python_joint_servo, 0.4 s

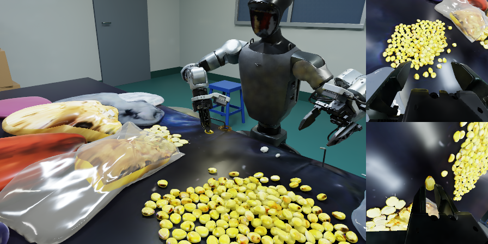R joints -64 -43 44 -11 -19 2 77, 278 -22 92, 12 41 -90, 58 71 40, 15. L joints -4 48 54 -42 1 86 -83, 217 286 163, 75 -29 -59, -33 -94 5, 82. Camera 847 510 438, -61 -69 -38, -75 66 0
right.servo_j([-1.119, -0.745, 0.773, -0.183, -0.326, 0.034, 1.339])
right.gripper.move(0.015)
left.servo_j([-0.073, 0.837, 0.951, -0.739, 0.011, 1.495, -1.441])
left.gripper.move(0.082)

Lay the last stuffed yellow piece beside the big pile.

right.servo_j([-1.203, -0.487, 0.796, 0.042, -0.314, 0.370, 1.302])
right.gripper.move(0.012)
